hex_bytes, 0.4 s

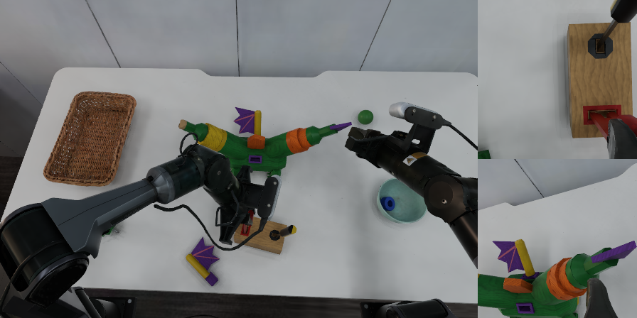R 230 563 327, -28 56 78, 91 42 2, 36. L 4 699 205, 33 94 -10, -27 -1 -96, 18. Camera 855, -2 90 44, 100 3 0

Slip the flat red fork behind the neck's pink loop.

800800800800800800A2E7DC801889800800800FFF
